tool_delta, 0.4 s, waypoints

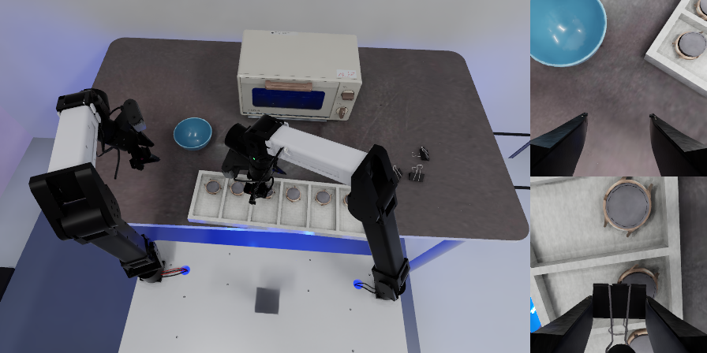R 1 780 406, -2 100 1, 28 0 96, 40. L -292 718 478, 42 88 21, 44 1 -90, 49. Camera 857, 1 87 49, 100 -2 0

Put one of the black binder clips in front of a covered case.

R548460507500499480490 L500500500500500500501
